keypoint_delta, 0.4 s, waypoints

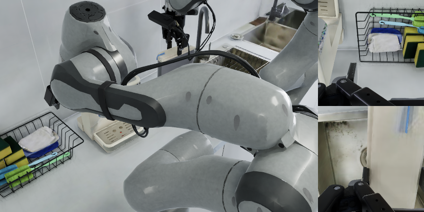R 69 630 1184, -1 100 1, -64 -1 77, 58. L -245 528 702, -32 88 34, -71 1 -70, 88. Camera 914, 0 62 79, 100 -1 0

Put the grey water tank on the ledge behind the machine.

R339471502488499515512500486
